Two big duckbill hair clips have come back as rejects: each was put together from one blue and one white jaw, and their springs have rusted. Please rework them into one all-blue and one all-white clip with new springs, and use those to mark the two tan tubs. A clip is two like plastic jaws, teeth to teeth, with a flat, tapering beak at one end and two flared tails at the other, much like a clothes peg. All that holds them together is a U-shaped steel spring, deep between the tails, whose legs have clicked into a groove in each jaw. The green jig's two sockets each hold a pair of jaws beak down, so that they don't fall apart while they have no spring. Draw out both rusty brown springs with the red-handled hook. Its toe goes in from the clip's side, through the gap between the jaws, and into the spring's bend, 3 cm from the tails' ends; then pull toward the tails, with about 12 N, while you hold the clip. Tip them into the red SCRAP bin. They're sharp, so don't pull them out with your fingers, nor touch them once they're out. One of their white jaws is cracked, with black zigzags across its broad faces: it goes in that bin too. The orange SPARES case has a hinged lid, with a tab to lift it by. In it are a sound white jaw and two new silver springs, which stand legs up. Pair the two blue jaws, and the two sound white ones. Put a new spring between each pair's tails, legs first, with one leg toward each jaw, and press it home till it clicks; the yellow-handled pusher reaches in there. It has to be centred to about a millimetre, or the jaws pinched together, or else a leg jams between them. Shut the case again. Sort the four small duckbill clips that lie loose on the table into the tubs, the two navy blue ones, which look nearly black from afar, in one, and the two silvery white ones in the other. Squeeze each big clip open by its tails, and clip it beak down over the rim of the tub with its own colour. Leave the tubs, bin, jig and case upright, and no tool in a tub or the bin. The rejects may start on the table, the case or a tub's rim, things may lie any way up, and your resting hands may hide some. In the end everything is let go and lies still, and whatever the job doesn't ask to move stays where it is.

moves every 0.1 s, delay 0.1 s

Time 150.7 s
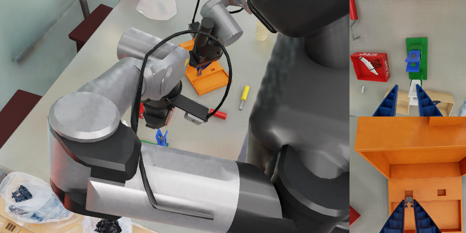C556 R523724448486596526590501544012e587625449 L493683369504598521467521408025e472595295

R488475478484503502490 L500466493519505496500e498505440
R488475477483503502490 L500470492519504495500
R488475479483503502490 L500470493519504496500
R489477479482503502490 L500472492518504496500
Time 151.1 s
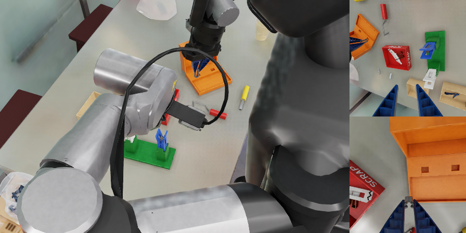C556 R520714437485599502591513539012e587619451 L492669366512588547461548421025e472595271

R488477480482503502490 L500472492518504495500
R490478481482504501490 L500473492518503495500
R490479481482504501490 L499473492518503495500
R490480481482503502490 L499474493518504495500
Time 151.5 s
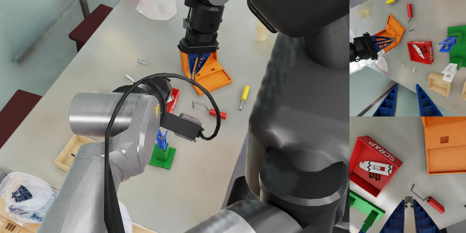C556 R516706427483595475593524530012e588616451 L493657364521571567459569440025e478597252

R491481480482503501490 L498476494519503495500
R492481480481504501490 L498487496511500497500
R491481480481504501490 L498498498502498498500
R492482480481503501490
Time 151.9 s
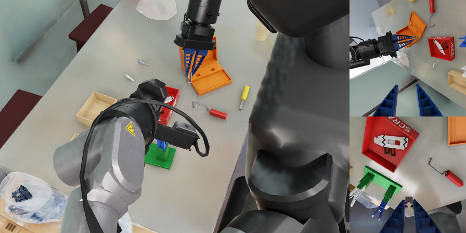C556 R513697418480585451593532518012e588618451 L492649362527555579461581457025e484600241

R492481479481503501490
R492481480481504501490
R492481480481503501490
R492482479481503501490
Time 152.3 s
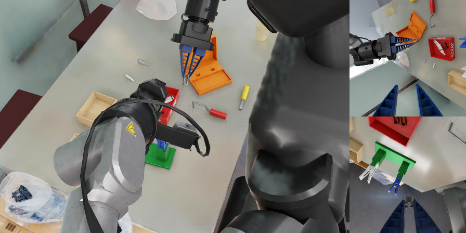C556 R510690409476568430593537504012e587624450 L493649362527555579461581456025e484600241

R492481479481503501490
R492481479481503501490
R492480479481503501490
R492480478480503501490
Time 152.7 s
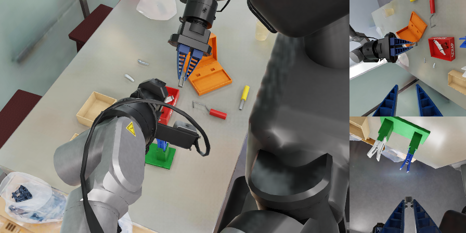C556 R506681399472542414592536488012e585632447 L493649362527555579461581456025e484600241

R492480478480503501490
R492480478481503501490
R492479477481502501490
R492478477481502501490
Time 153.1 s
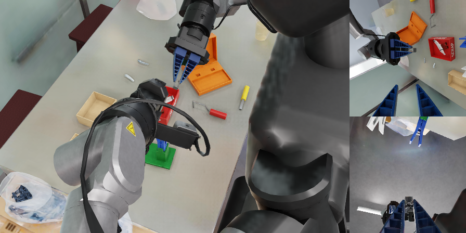C556 R503673391468520407591533475012e585640443 L493649362527555579461581456025e484600241

R492477476480503501490
R492479478482503500490
R494482480485502500490
R495484484488501501490
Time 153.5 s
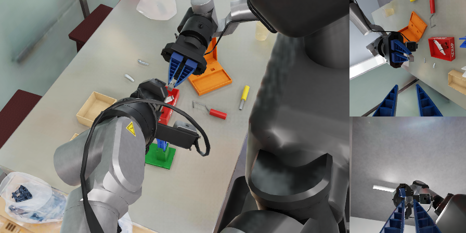C556 R499664381464492407590525463012e584648438 L493649362527555579461581456025e484600241

R497491491493501501490
R497492493495501501490
R497491492494501501490
R498491492494500500490
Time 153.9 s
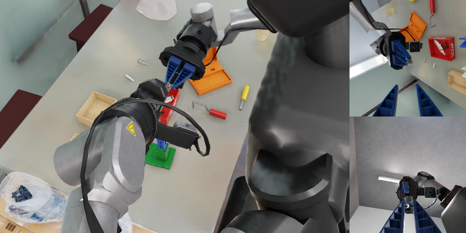C556 R498661377463483409589522460012e584652435 L493649362527555579461581456025e484600241

R498493493495500500490
R498493494496500500490
R499494495497500501490
R499494495497500501490e501507493
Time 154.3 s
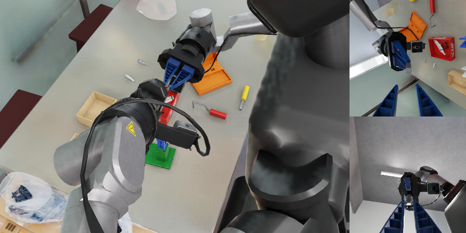C556 R497659375462479410589520458012e584654433 L493649362527555579461581456025e484600241

R499494495496501500490e501507493
R499494496496501500490
R499497498
R500498498
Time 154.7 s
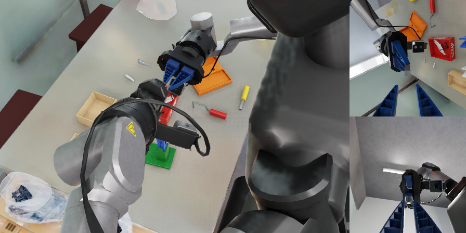C556 R497657373461475411588518456012e584656431 L493649362527555579461581456025e484600242

hold
hold
L502505506
L504509512
L505511511499500499500
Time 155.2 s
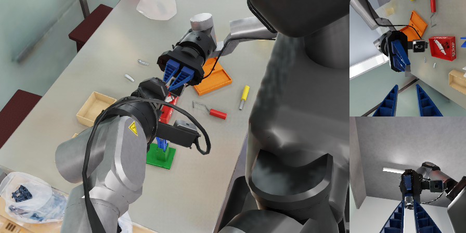C556 R497657373461474411588518456012e584656431 L493651365527555579461581457025e483600243

L503508509
L502507507
L501506506
L501505505
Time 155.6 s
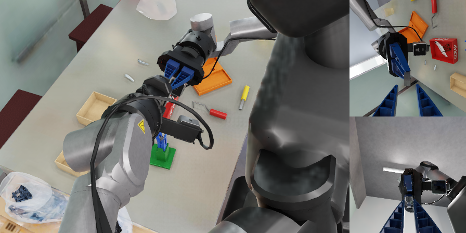C556 R497657373461474411588518456012e584656431 L495653368527555579462581456025e480602247

L501504504
L501505504
L501505504
L500504503499500499500
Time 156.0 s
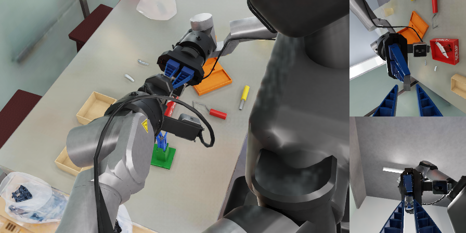C556 R497657373461474411588518456012e584656431 L495655370527555579462581456025e479603249

L500502501499500499474
L500502500499499500474
L500502499499499500487
L500501499500500500491
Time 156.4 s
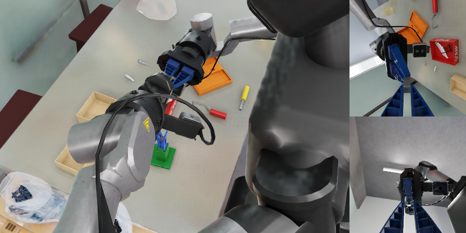C556 R497657373461474411588518456012e584656431 L495655370527556579462581455009e478603250

L500501499500500500491
L500501499499500499491
hold
hold
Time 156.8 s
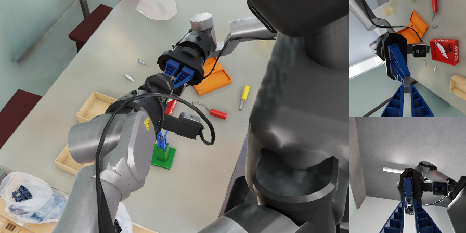C556 R497657373461474411588518456012e584656431 L495655370527556578462581455009e478602250

hold
hold
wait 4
R500500501500500500516
R500500501500500500516
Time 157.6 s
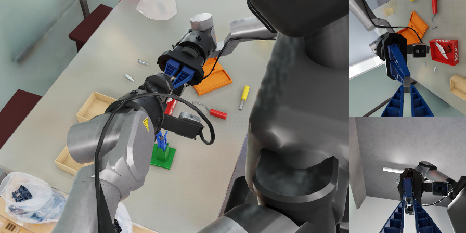C556 R497657373461474411588518457013e584656431 L495655370527556578463581455009e478602250

R500500501501500500513
hold
hold
hold
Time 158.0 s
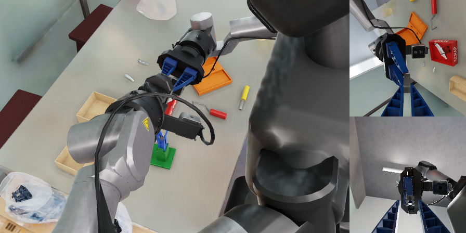C556 R497657373462475411588518457028e584655432 L495655370527556578463581455009e478602250

hold
R505505512
R511508525
R510512532503501498500
R507514532507501496500
R505514533511501494473
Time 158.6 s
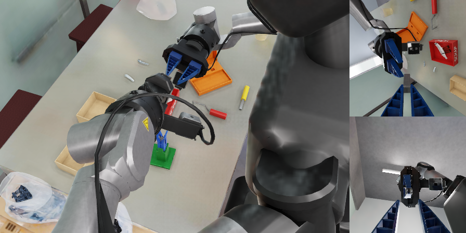C556 R501661384461480410589518458028e586652435 L495655370527556578463581455009e478602250

R505515533513502493473
R505515532514502493487
R505516532514501492500
R504515533515501492500
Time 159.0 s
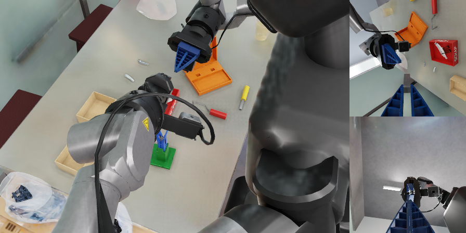C556 R503667397459502409590517459000e588643441 L495655370527556578463581455009e478602250

R505515532515501492500e503482510
R505515532515501492500e502483508
R504514533515502492500
R504514533516502492500
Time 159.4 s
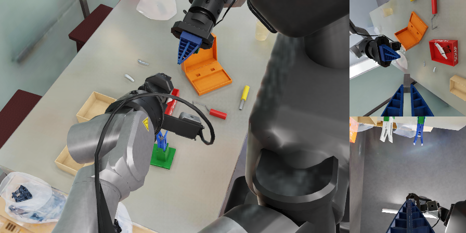C556 R505673409459524412591515461000e588636445 L495655370527556578463581455009e478602250

R505515532516501492500
R505514532515501492500
R505514532515502491500
R506514532516502491500
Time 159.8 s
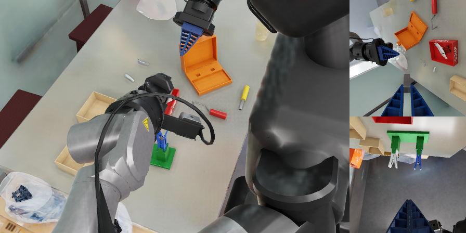C556 R507680424462550422592511463000e587627449 L495655370527556578463581455009e478602250

R505514533516501492500
R505514532516501492500
R505514532516501491500
R505514532516501492500
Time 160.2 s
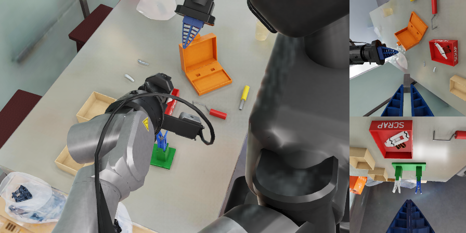C556 R509686437469572438593508463000e585621451 L495655370527556578463581455009e478602250

R505513532515501492500
R505512529514501492500
R503510524512501494500
R502508519509501496500
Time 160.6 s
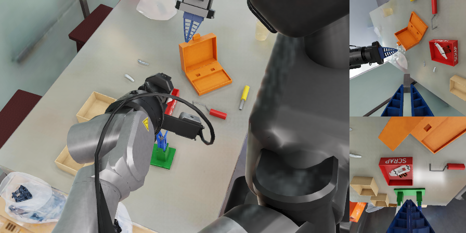C556 R511691448476585453593506464000e583618451 L495655370527556578463581455009e478602250

R502504510505500497500
R502504509504500497500
R503505511505500497500
R502505509504501498500
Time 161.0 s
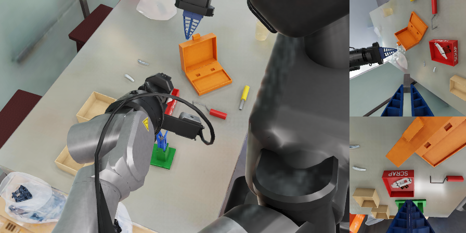C556 R512693454480590461593505464000e581616451 L495655370527556578463581455009e478602250

R501504507503501498500
R502503506503500498500
R502503505503500498500
R502503505e498505499
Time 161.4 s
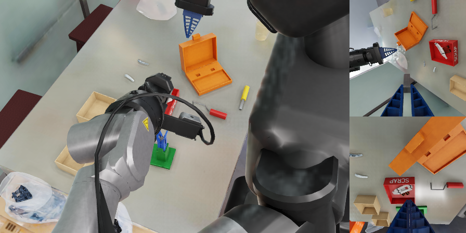C556 R513694456482592466593504463000e581616451 L495655370527556578463581455009e478602250

R501503506502500499500e498505499
R501503504502500499500
R501502502
hold
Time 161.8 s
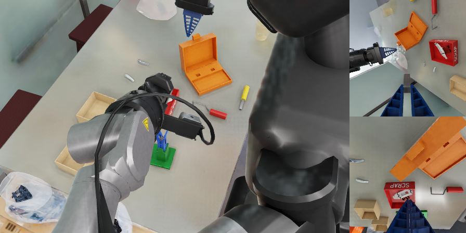C556 R513695458483593468593504463000e580617451 L495655370527556578463581455009e478602250

hold
R501502500
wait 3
R503507513506501496500
R505512527512501493500
R504512530513501493500
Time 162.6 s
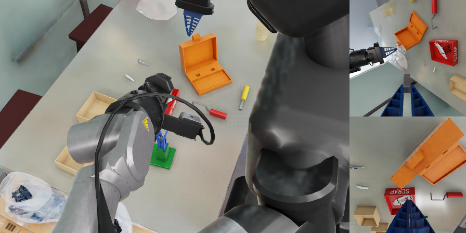C556 R514698464488597477593503463000e578618451 L495655370527556578463581455009e478602250

R504512530513501493500
R504513528512501493500
R503514525511501494500
R503517514508501496500
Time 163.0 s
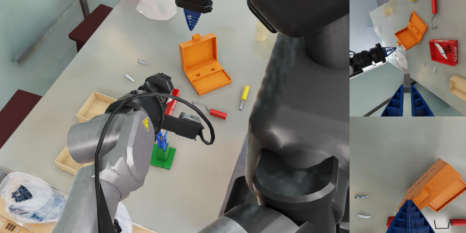C556 R516703475497600493593500462000e574619451 L495655370527556578463581455009e478602250

R504520504505500498500
R506520494
R508519488
R511508482 L495508501493498502491
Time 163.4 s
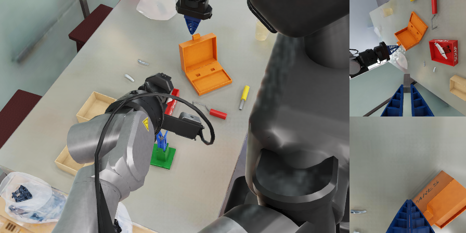C556 R517711476499600500592501462000e575620450 L495655370527556578463581455009e478602252

R514498479 L489516503486497503491
R515492474 L486519505484497505491
R516491471 L484521506483497505491
R517493469 L483523506483497504491
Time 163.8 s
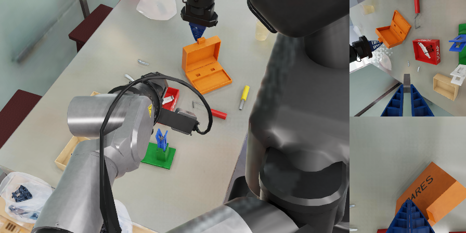C556 R523709466499600500592501461000e582616451 L490664371520574564462566435009e474598261

R518497469 L482523507484496504491
R518502469 L482525506483496504491
R518505470 L482525506483497504491e494505541
R518511470 L482524506484497504491e496507541
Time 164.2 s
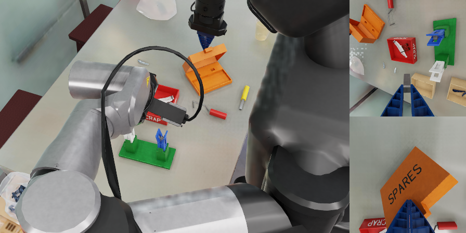C556 R528708455499600500592501461000e588612452 L483673373513587547463549421009e471597275

R517515471 L483523507484496503491
R516519473 L482524506483496503491
R514520477 L485522505485496503491
R510515483 L490514503490497503491
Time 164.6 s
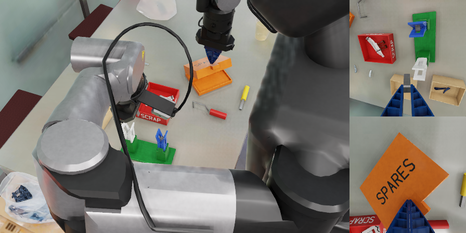C556 R534715444499600501592501462000e591612451 L474684375506597524467524409009e471600294

R507513488 L492511503491498502491
R505513491 L491512503490498502491
R506513490 L493511503491498502491
R504511491 L494509502493498501491
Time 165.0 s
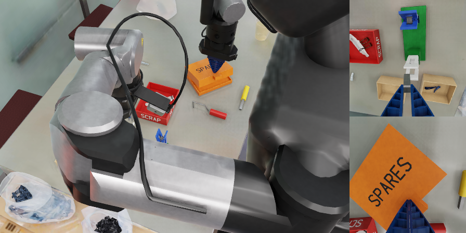C556 R536720440499600500592501462000e591615451 L471689376502599511469511406009e474602305

R503509493 L496507501495499501491
R503507495 L497506501496499501491
R503506497 L498505501496499501491
R502506497 L498505501496499501491
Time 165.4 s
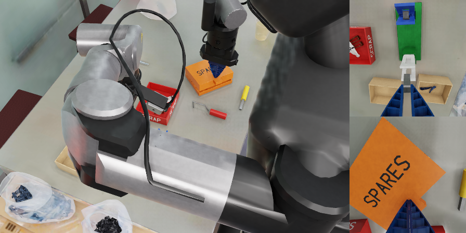C556 R537723438499600500593501462000e591617451 L469692376501600505471505405009e476604310

R502506497 L499505501497499500491
R502506497 L499505500497499500491
R502504498 L499504500e505496510
R502502499 L501502500e504494506
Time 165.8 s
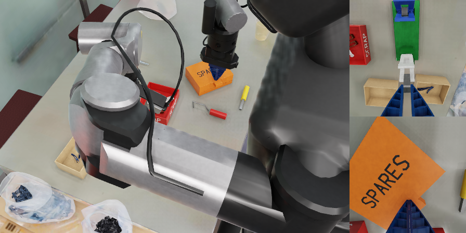C556 R537725437499600500593500462000e591619450 L469694376501600501472501404009e477605314

hold
hold
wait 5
L500504500
L500508500499500501491
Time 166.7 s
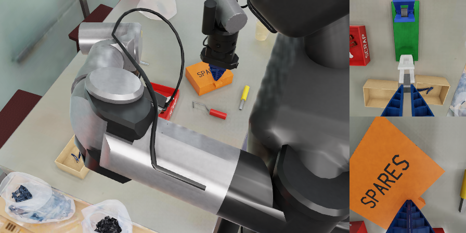C556 R537725437499600500593500462000e591619450 L469695377500600501472501404009e478604315

L500511500
L499511500
L498509499
L499509499
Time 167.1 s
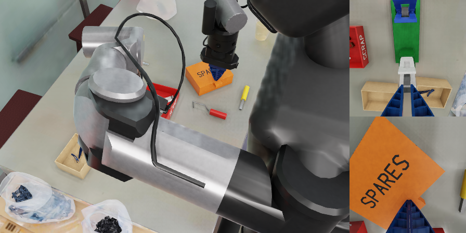C556 R537725437499600500593500462000e591619450 L469698377500600500472500404009e479606317

L500510500
L500511499
L499511499
L499510499
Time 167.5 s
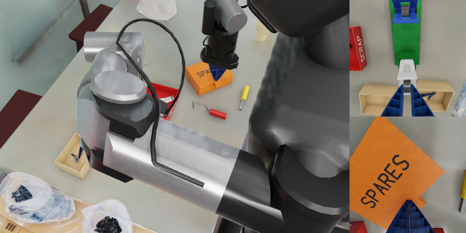C556 R537725437499600500593500462000e591619450 L469702377500600500472500404009e479608317

L499508499
L499506499
L499505500
L499505500
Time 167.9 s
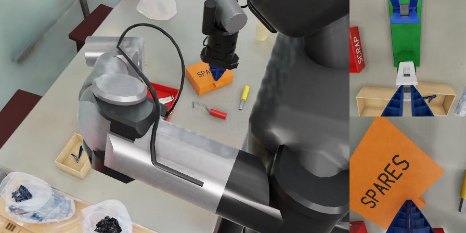C556 R537725437499600500593500462000e591619450 L469704377500600500472500404009e479609317

L499507499
L499508499
L499508499
L500509498
